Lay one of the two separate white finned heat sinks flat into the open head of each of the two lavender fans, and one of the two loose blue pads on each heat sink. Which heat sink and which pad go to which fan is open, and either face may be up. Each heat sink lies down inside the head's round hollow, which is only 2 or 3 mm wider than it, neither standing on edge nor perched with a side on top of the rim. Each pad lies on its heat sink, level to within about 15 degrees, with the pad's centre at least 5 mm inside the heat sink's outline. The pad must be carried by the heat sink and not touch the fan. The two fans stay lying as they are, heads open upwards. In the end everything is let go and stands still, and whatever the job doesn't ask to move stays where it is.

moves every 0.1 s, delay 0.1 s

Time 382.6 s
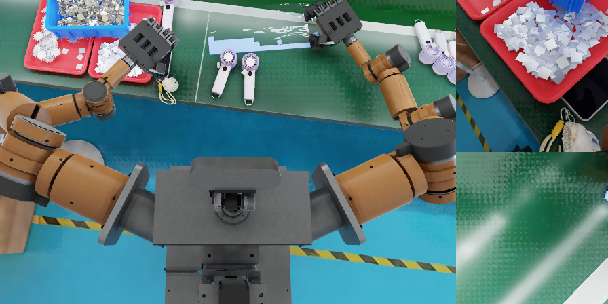C576 R584834461478596517494517402062e652787345 L440809414492599507506493600063e335772343

R505500499
R503498500
R501497500
R499494500
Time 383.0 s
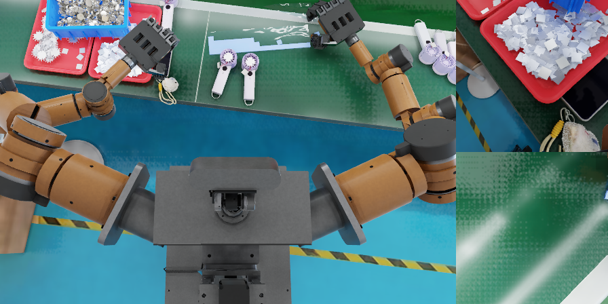C576 R585833461478596518494517402062e654787345 L440809414492599507506493600063e335772343

R498492500
R499489500500500500520
R499487500500500500520
R500492500500500500505
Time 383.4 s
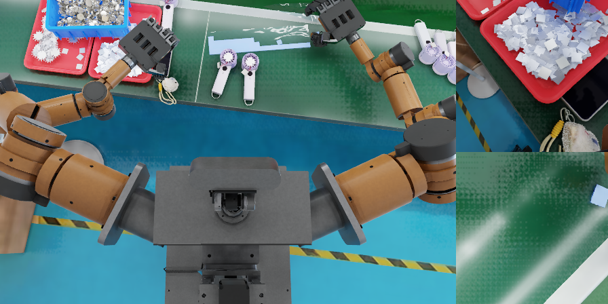C576 R584828461478596517494516402082e656786345 L440809414492599507506493600063e335772343

hold
hold
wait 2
R500503506501498497500e498497507
R504507519503495489500e492489523
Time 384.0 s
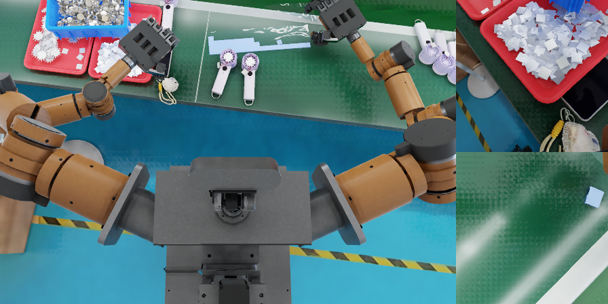C576 R584828462479596517495517402082e656785346 L440809414492599507506493600063e335772343

R511506529504494485500e489482532
R512502525503495488500e491484526
R506499512501498495500e496492511
R501499503
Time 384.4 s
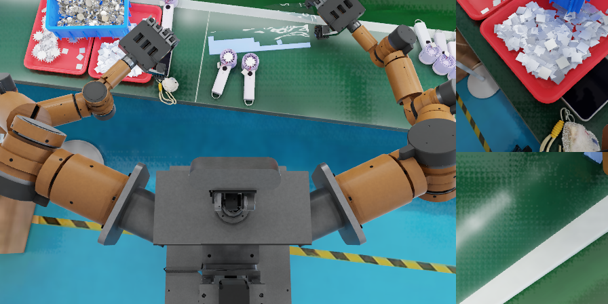C576 R588831471494598521506521402082e653780355 L440809414492599507506493600063e335772343

hold
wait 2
R500501500
R500502500
R500502500
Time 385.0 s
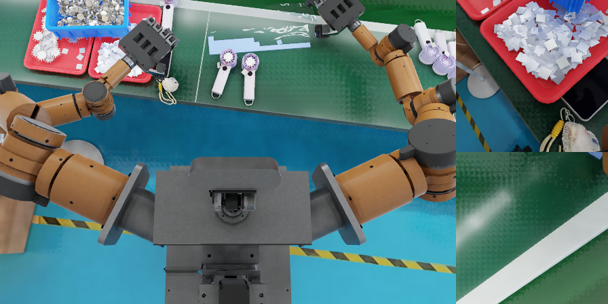C576 R588831471494598521506521402081e652780356 L440809414492599507506493600063e335772343

R500502500
R500502500
R500502500
R500502500
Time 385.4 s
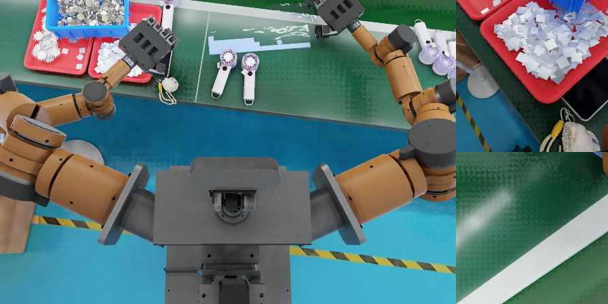C576 R588832471494598521506521402082e652780356 L440809414492599507506493600063e335772343

R500502499
R499502499
R499502499
R500502499
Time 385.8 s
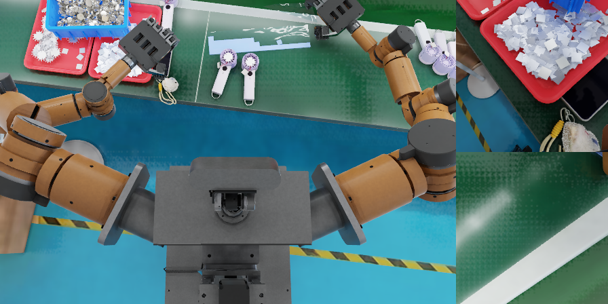C576 R588833471494598521506521402081e651780356 L440809414492599507506493600063e335772343

R501502499
R500501499
R500501499
hold
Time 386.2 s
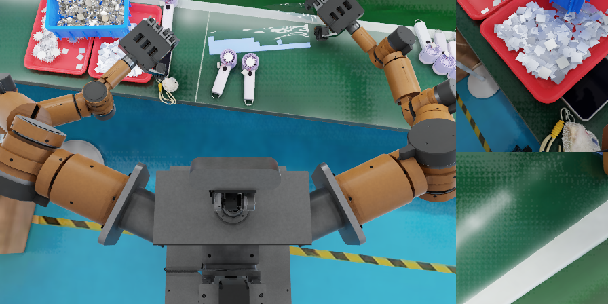C576 R588833470494598521506521402081e652781355 L440809414492599507506493600063e335772343

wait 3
R500501498
R500502495
R501501493
R501501491
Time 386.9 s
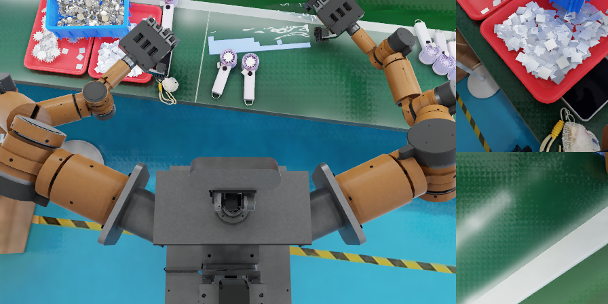C576 R588834469494598521506521402081e653781354 L440809414492599507506493600063e335772343

R501501489
R501500487
R501500492500501500500
R501501492
